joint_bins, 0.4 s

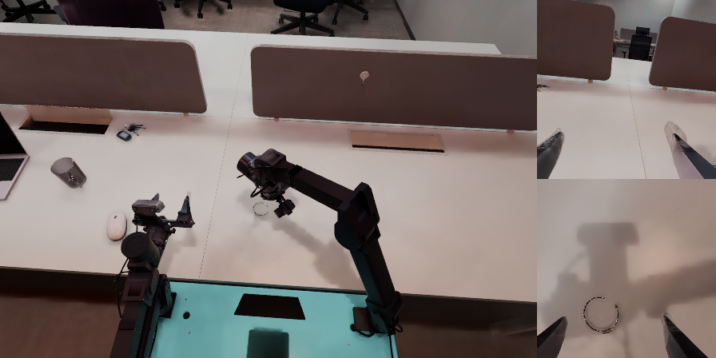R joints 50 125 112 -74 19 104, 318 2 90, 24 -16 -96, -79 -61 -10, 78. L joints 4 1 2 2 8 -7, 245 295 180, 100 -7 -1, -7 -99 14, 88. Camera -153 3 877, 57 3 -82, 6 -100 1

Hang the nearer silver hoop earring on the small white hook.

126 162 176 106 110 139 222 128 128 128 128 128 128 255
